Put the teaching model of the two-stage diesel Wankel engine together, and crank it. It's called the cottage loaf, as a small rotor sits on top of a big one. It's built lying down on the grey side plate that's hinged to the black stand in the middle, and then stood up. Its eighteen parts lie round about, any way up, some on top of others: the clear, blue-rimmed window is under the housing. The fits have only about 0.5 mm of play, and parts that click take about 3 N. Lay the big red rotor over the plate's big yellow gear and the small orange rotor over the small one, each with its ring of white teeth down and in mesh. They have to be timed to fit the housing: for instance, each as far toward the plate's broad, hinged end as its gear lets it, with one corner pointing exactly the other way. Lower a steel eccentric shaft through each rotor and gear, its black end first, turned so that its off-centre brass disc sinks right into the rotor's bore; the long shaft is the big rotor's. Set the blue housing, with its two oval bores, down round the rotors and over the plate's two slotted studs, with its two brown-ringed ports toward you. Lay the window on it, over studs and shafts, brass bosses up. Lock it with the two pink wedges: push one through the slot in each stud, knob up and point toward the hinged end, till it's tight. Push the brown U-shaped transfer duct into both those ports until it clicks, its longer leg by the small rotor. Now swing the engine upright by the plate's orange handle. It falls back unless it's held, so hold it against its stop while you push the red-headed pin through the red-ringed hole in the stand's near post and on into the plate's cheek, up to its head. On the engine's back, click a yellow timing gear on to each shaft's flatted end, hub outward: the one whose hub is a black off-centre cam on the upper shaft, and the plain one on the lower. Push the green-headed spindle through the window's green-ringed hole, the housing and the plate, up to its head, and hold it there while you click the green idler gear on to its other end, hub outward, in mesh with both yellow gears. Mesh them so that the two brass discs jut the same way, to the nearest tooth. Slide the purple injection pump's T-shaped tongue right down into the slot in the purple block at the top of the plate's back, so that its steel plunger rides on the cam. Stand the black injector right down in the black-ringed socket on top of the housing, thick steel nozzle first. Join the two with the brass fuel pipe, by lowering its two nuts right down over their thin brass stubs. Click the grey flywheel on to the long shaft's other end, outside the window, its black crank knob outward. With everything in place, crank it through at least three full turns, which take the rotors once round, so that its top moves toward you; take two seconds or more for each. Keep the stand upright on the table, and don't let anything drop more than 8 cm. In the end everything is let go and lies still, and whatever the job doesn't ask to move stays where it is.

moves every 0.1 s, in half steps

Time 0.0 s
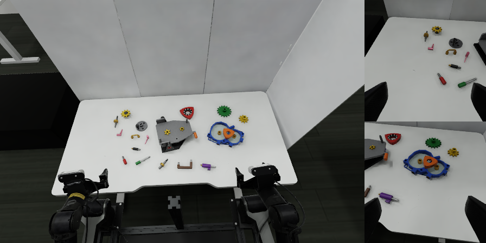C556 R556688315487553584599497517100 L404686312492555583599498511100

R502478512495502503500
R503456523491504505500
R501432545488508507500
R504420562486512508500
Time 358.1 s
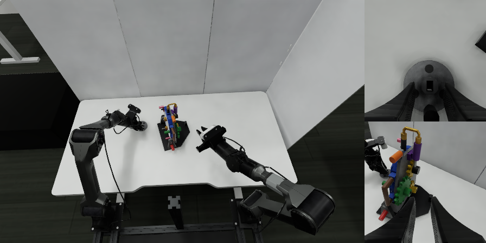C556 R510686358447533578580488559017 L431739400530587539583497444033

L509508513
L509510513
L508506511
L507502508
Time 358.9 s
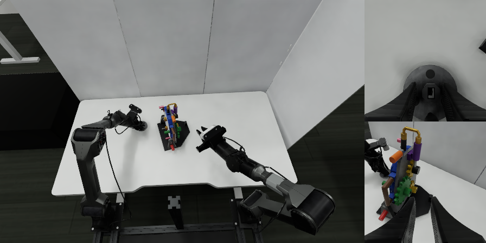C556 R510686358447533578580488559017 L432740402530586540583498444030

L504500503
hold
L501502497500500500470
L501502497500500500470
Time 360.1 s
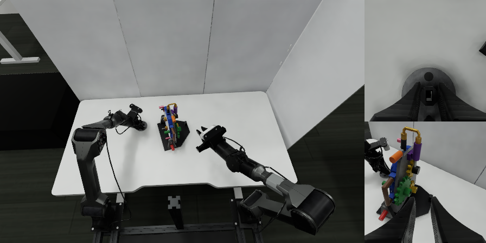C556 R510686358447533578580488559017 L432740402529586542583499444020

L504458491498498496490
L512452459485484485490
L520448432478472476490
L529460407468458465490
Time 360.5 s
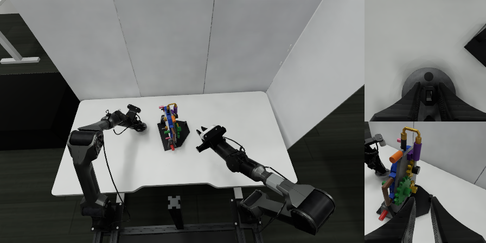C556 R510686358447533578580488559017 L433735395531588537588489453020

L534474395460452460490
L536480399456446456490
L537480405456442456490
L540478417457442457490
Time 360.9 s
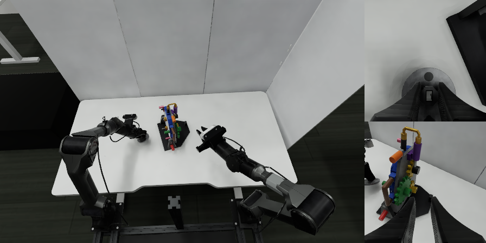C556 R510686358447533578580488559017 L437733379539588527592465482020

L539478425457440457490
L538478436457440457490
L539478445455440458490
L539476459455442458490
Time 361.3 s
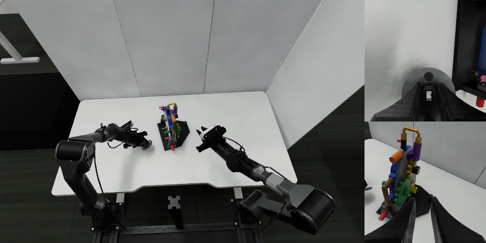C556 R510686358447533578580488559017 L442732367548585520582448524020

L537474467453442459490
L536472478453442459490
L535472488453442459490
L532470501453442459490
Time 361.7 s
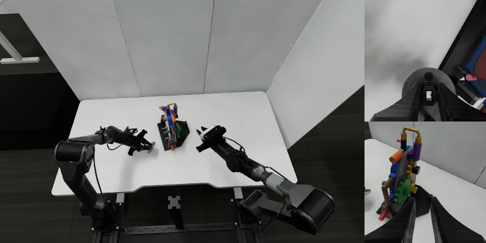C556 R510686358447533578580488559017 L447730362559580515557446562020

L531470511452442458490
L527474524449442457490
L526476536449442457490
L524476553451444456490
